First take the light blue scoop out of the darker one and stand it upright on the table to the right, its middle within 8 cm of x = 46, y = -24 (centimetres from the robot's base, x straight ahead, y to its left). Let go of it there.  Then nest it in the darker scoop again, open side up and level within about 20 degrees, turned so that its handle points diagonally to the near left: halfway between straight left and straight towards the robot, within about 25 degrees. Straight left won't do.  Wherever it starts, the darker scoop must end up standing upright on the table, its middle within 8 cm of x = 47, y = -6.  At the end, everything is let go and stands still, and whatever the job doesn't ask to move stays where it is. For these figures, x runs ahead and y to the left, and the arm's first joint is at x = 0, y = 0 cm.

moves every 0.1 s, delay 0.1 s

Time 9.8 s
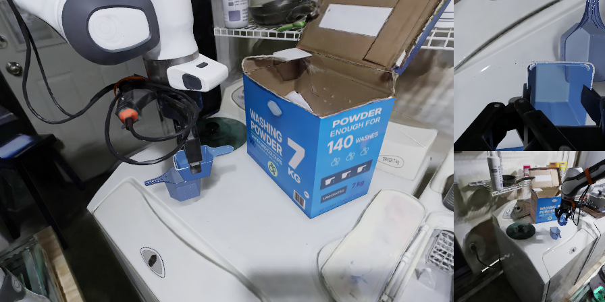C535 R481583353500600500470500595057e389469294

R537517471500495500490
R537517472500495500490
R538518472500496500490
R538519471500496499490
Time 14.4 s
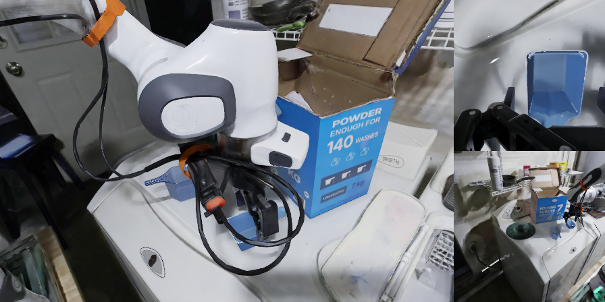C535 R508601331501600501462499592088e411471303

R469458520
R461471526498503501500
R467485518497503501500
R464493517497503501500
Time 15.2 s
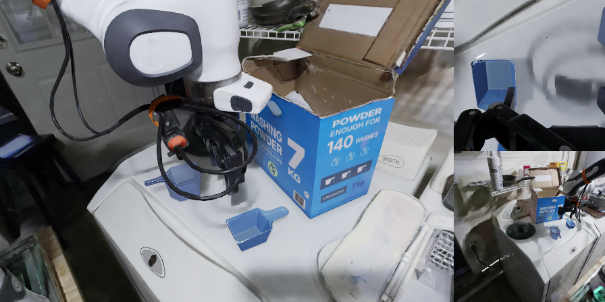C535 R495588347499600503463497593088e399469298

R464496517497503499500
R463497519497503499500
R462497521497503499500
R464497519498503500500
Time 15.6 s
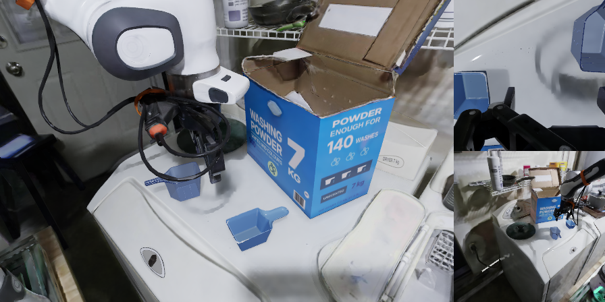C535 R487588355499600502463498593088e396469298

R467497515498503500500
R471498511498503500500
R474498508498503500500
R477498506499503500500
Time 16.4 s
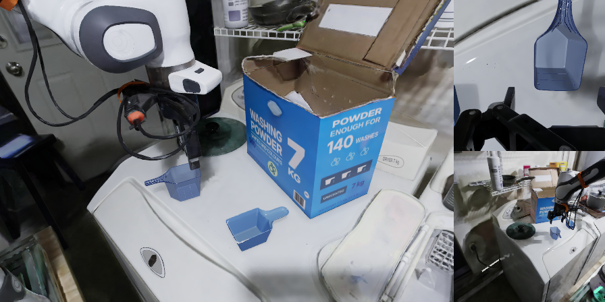C535 R476588366500600501463499593088e393469297

R483498500498503500500
R483498500498503500500
R485498498498503500500
R487498496499503500500
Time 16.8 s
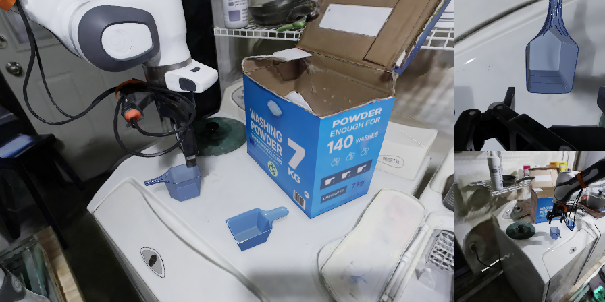C535 R474588368500600501464499593088e392469298

R489498494499503500500
R490498493499503500500
R491498493498503500500
R491498493498503500500
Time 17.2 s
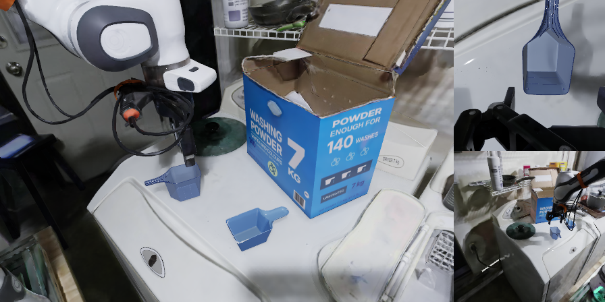C535 R474588368500600501464498593088e392469297

R492498493
R493498493
R493498493
R495498494
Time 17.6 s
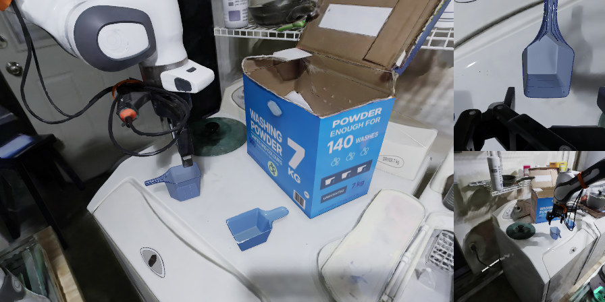C535 R472588368499600501465499594088e391469297

R498498495
R499499496
R500500496
R501500496
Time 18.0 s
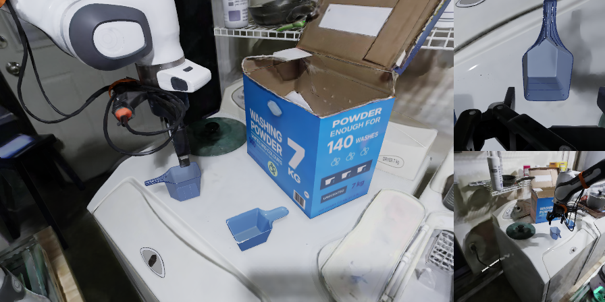C535 R471587367499600501466499594088e390469296

R501500496
R501500496
R501500496
R501500496
R501500497
R501500497
R501500498
hold
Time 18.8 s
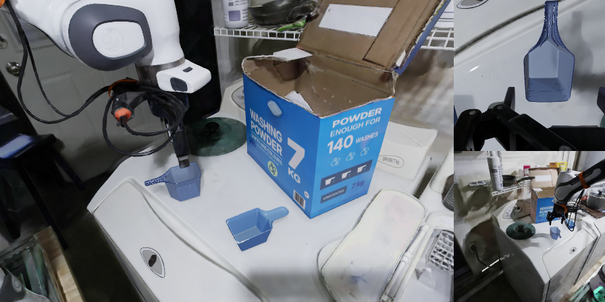C535 R471587367499600500466499594088e390469296

hold
hold
hold
hold
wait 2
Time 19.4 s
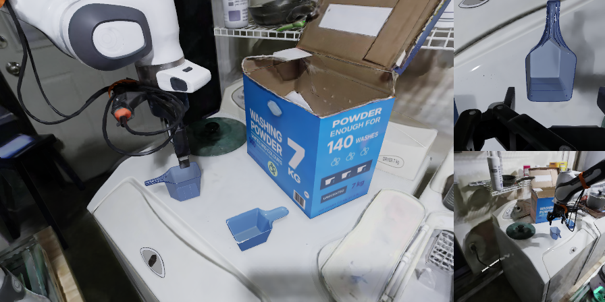C535 R471587366500600500466500594088e390469296

R500512500
R500522501
R501524501
R504527503
R505527505
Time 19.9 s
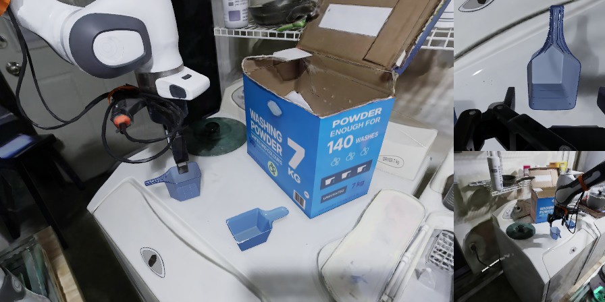C535 R470591365499600499466501594088e391469297

R506525505
R506523505
R506518505
R506515505
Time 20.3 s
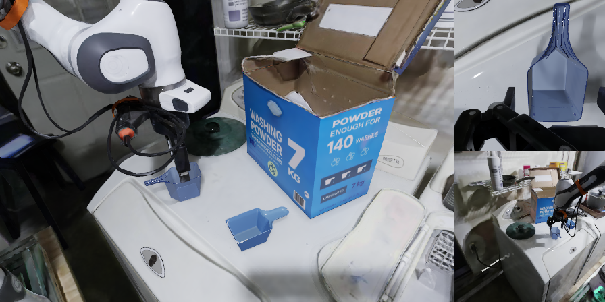C535 R470597365499600499466501594088e394469299

R506514505
R506514505
R506515505
R506515504
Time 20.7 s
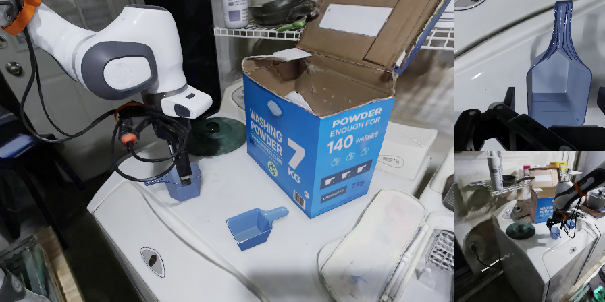C535 R470599365499600499466501594088e396469301

R505512504
R505509504
R505507504
R506506504
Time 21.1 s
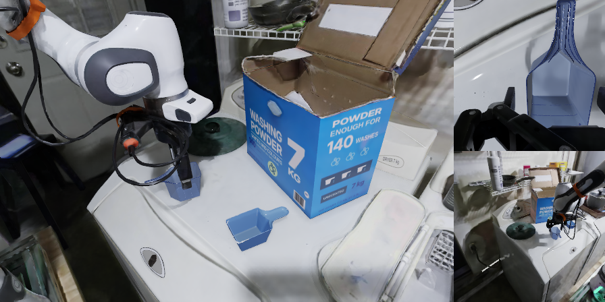C535 R470601365498600499466501594088e397469302

R506505504
R505505504
R505505504
R505505504
R505505504
R505505504
R504505503
R503505502
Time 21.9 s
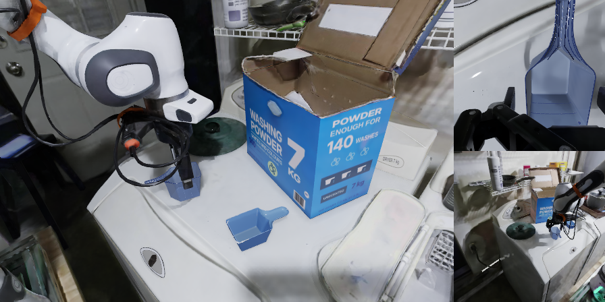C535 R471602366499600500466500594088e397469302

R502503502
R502501501
hold
R501498501
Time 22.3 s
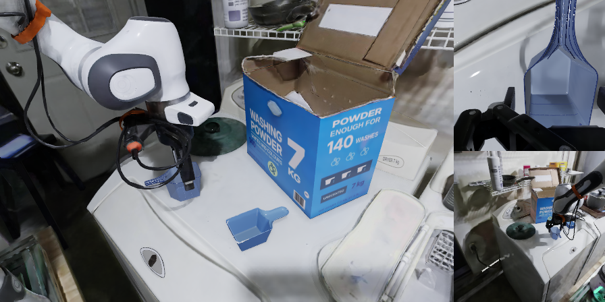C535 R471603366500600500466500594088e398469303

R501498501
R501498501
R501498501
R501498501
R501498501
R501498501
R501498501
R501498501
R501498501
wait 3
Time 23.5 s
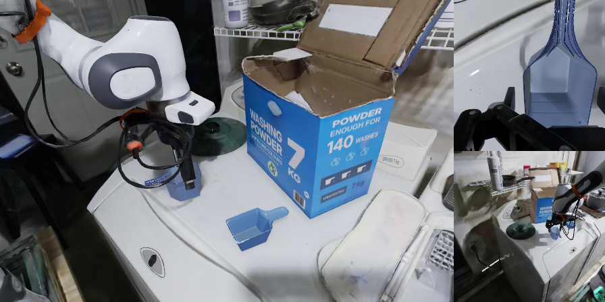C535 R472603367500600500466500594088e398469303

hold
hold
R499500499500500500460
R499500499500500500460
R499500499500500500460
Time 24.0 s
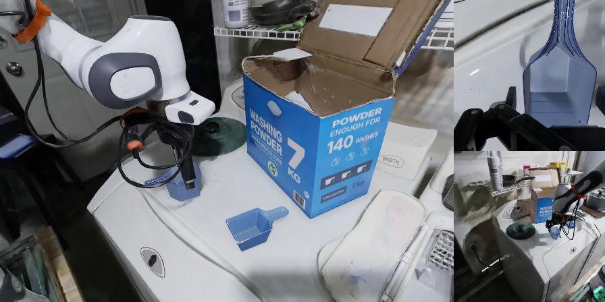C535 R472603367500600500466500594081e398469303

R499500499500500500460
R499500499500500500460
R499500499500500500460
R499500499500500500460
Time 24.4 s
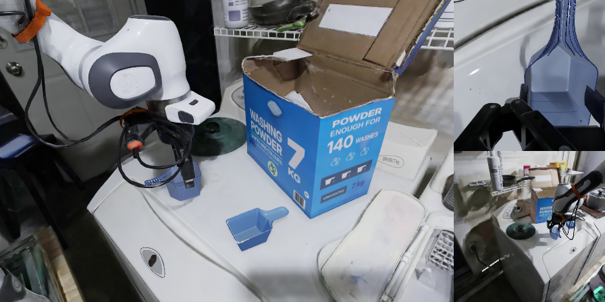C535 R472603367500600500466500594063e398469303

R499500499500500500460
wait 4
R500491499
R502481499
R511476497500508500490
R520474496500515500490
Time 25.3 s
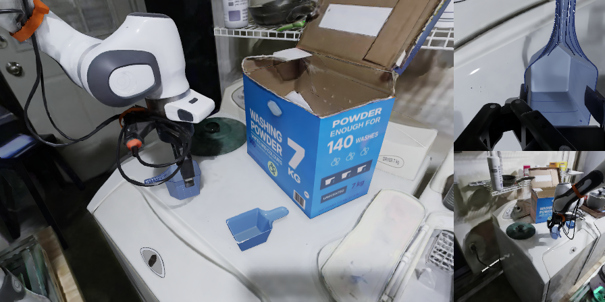C535 R472601367500600500467500594063e398469302

R529482494500520500490
R533491493500520501490
R528498495499516502490
R523508497499514502490
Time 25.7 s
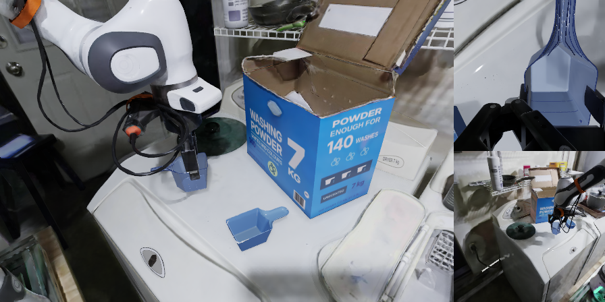C535 R479595365502600501484499599063e397469301

R518513500499512502490
R515516501499511502490
R515515502499509501490
R514512503500506501490
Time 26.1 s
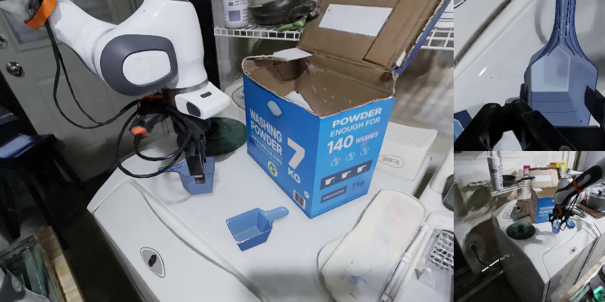C535 R482597363500600500497500600063e400469303

R512511504500504500490
R511511504
R510512504
R509513504
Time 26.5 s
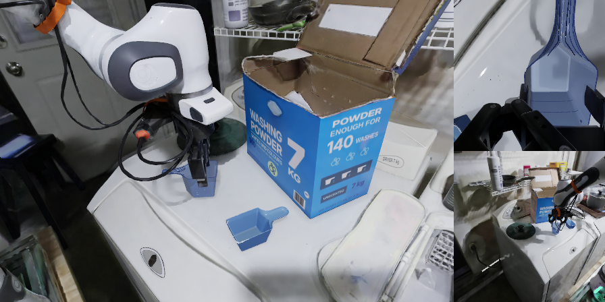C535 R483600364500600500501500600063e402470305

R509511503
R508509503
R508506503
R508504502
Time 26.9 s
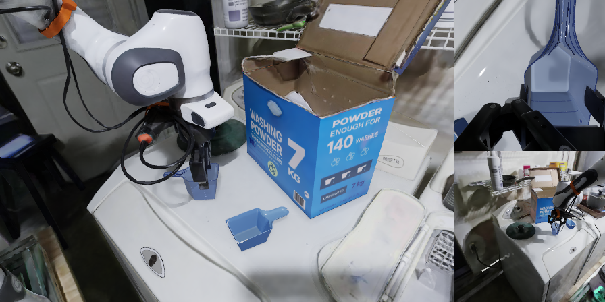C535 R483602364500600500501500600063e404470306

R508504502
R508503502
R508503502
R508504502
R508503503
R508503502
R508504502
R508504502
R508503503
R508504503
R508504503
R508504502
R507504502
R507504502
R507504502
R507504502
R507504502
R507503502
R506502502
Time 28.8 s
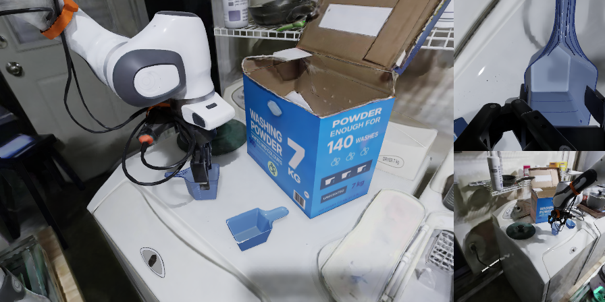C535 R484602364500600500502500600063e404470306

R504501502
R502500501
R502500501
hold
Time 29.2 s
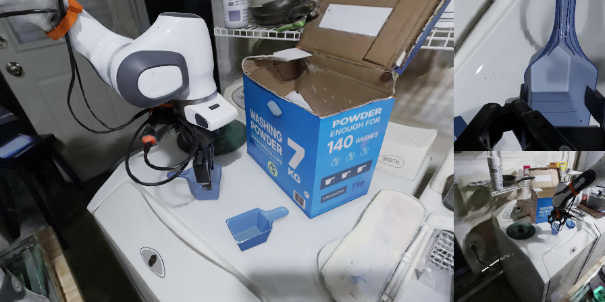C535 R485603364500600500502500600063e405470307

hold
R501500500500500500525
R500500500500500500525
R500500500500500500525
R500500500500500500519
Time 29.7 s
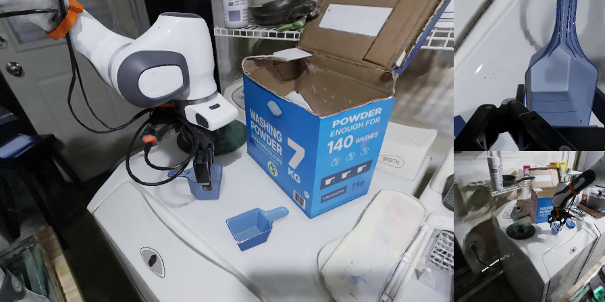C535 R485603364500600500502500600073e405470307

R500500500500500500511
hold
hold
hold
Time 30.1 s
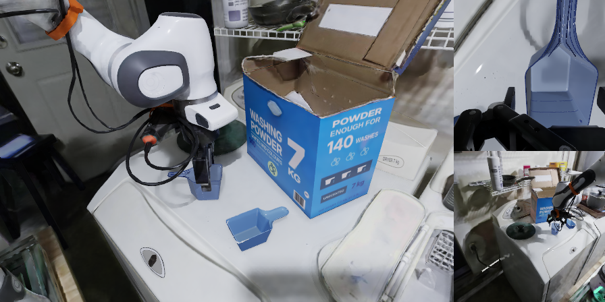C535 R485603364500600500502500600088e405470307

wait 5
R500488500
R500476500
R504463491500495500500
R506453481500491501500
R511460468500488501500
R515472459500486501500
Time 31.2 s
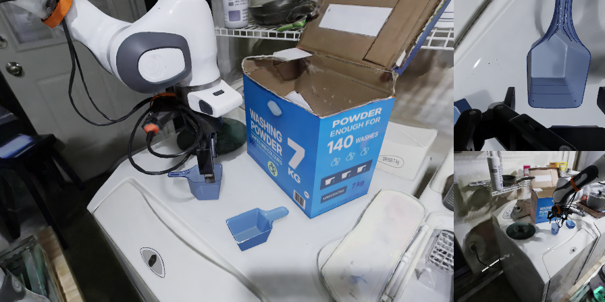C535 R489595363501600500498500600088e403470305

R516485455499485502500
R516495455499485502500
R516500457499484502500
R513501464500486502500
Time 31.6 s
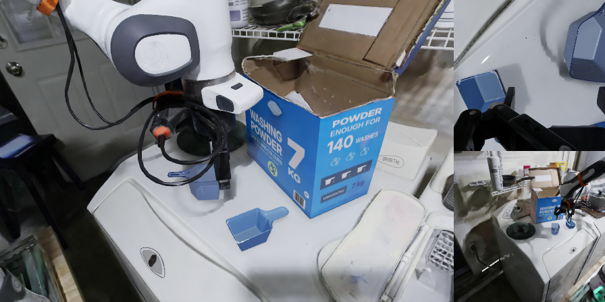C535 R496590350502600500486500599088e401469301

R513502467500486502500
R513502471500487502500
R513502475500488502500
R512502478499490501500
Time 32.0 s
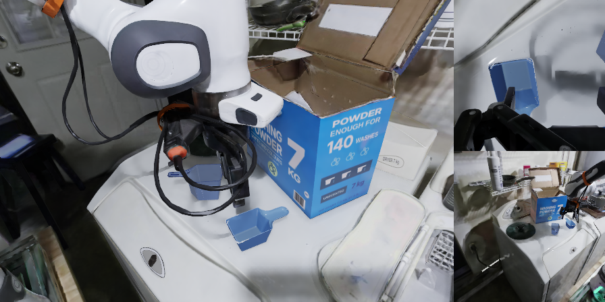C535 R501591339501600501475500597088e402469299

R510502483499491501500
R508501486500492501500
R506501489500493501500
R505500492500494501500
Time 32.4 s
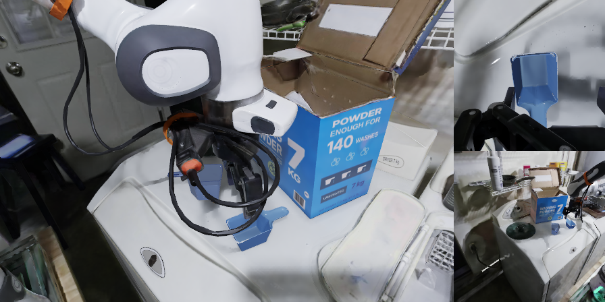C535 R504591334501600500469500595088e404470299

R504500493500495501500
R504500493500495501500
R504500493500494501500
R504500492500494501500
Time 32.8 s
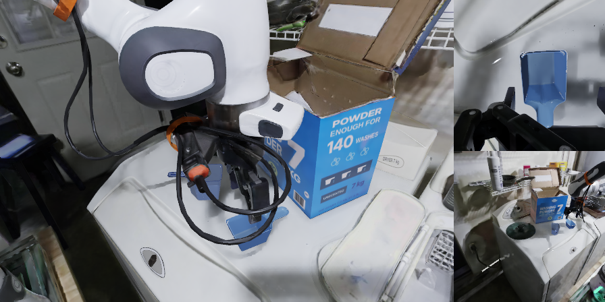C535 R506592331501600500467501594088e405470299

R502500495501495501500
R501500497501496501500
R500500499501497501500
hold
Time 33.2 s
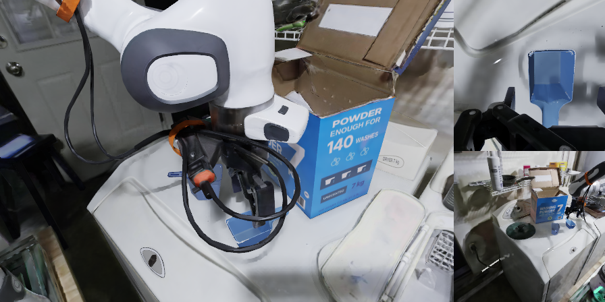C535 R507592330501600500464501593088e405470299

hold
hold
hold
hold
R499499501
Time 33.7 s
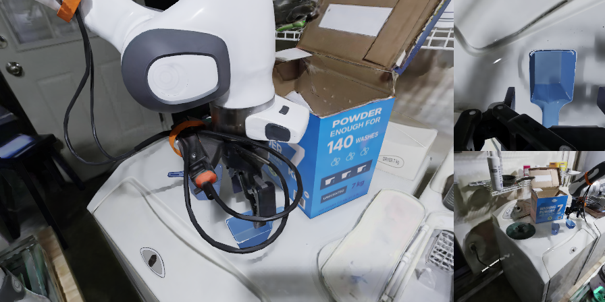C535 R507592329501600500463501593088e405470299

R498499502
R498499502
R498500502
R498500501
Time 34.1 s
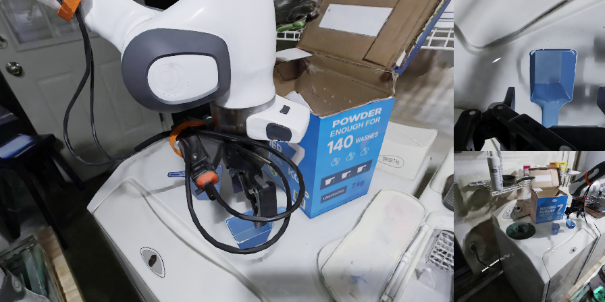C535 R507592329501600500462500592088e405470299

R498500501
R498500501
R498500502
R498499502
R498499501
R498499501
R498499501
R498499501
R498499501
hold
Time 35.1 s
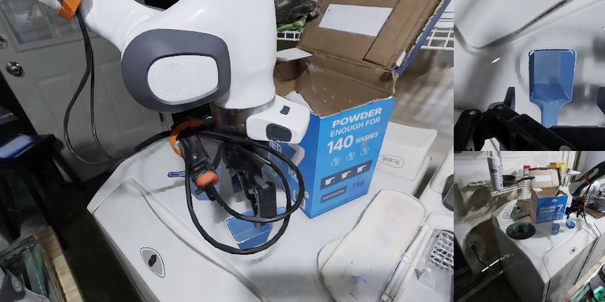C535 R507592330500600500462500593088e406470299

hold
hold
R499511501
R498520501
R498523501
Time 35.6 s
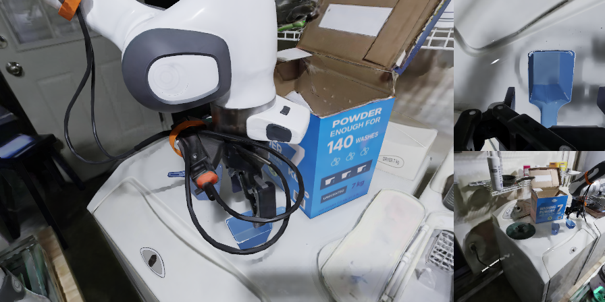C535 R507592330499600500462499593088e406470300

R499526501
R499525501500499498500
R499523501
R499520501
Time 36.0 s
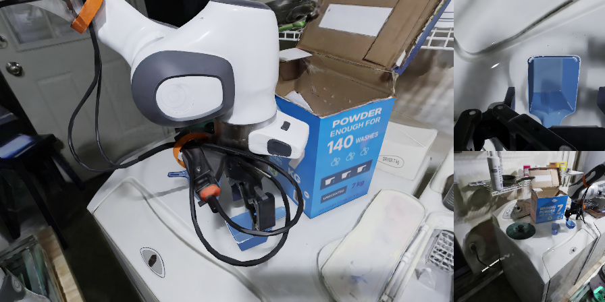C535 R506598330498600500462500593088e409471302

R499515501
R499513501
R499513502
R499513502
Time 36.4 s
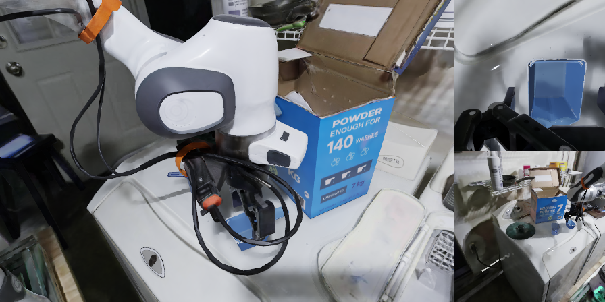C535 R506602329498600499462500592088e411471303

R499514501
R499513501
R499510501
R499507501
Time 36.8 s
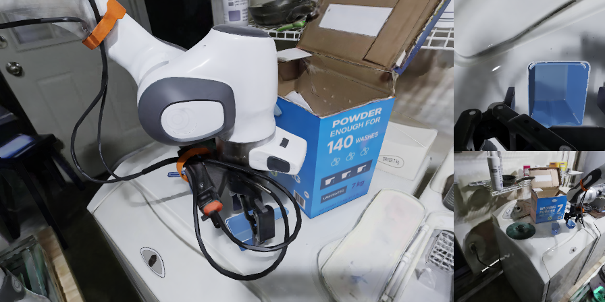C535 R506604329498600499462500592088e413472304

R499505501
R499504502
R499503501
R498502501
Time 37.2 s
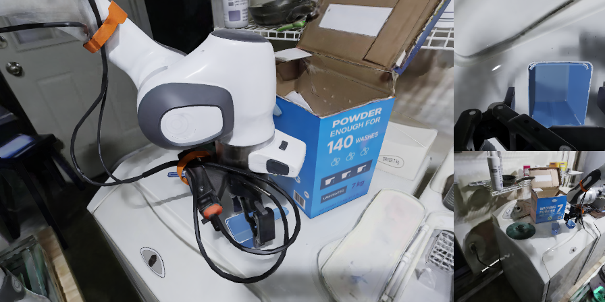C535 R506606330499600500462500592088e413472304

hold
hold
hold
hold
hold
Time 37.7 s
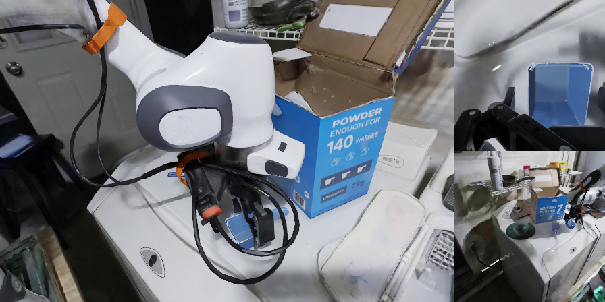C535 R506606330500600500462500592088e413472304

hold
hold
hold
hold
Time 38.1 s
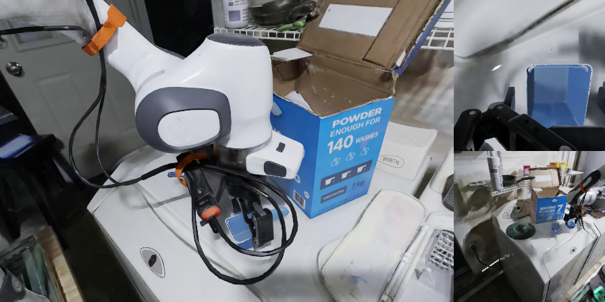C535 R506606330500600500461500592088e413472304

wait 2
R500499500500500500460
R499499500500500500460
R499499500500500500460
R499500500500500500460
